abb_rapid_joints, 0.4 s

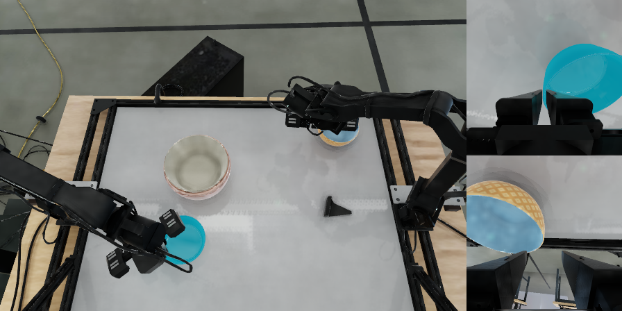R joints -33 100 66 -45 33 60, 267 -224 88, 55 -18 -82, 15 98 -12, 41. L joints -20 79 42 -32 4 33, -114 198 65, -20 -31 -93, 59 -80 14, 4. Camera -227 2 838, 44 3 -90, 2 -100 -2
T_ROB_R: MoveAbsJ [-32.9,99.5,66.1,-45.3,33.2,59.9], vmax, fine, tool0;
T_ROB_R: g_MoveTo 40.6;
T_ROB_L: MoveAbsJ [-20.2,79.0,41.8,-32.4,4.3,33.1], vmax, fine, tool0;
T_ROB_L: g_MoveTo 4.0;

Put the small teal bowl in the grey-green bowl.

T_ROB_R: g_MoveTo 41.9;
T_ROB_L: MoveAbsJ [-20.1,77.4,44.9,-37.0,4.4,33.2], vmax, fine, tool0;
T_ROB_L: g_MoveTo 0.0;
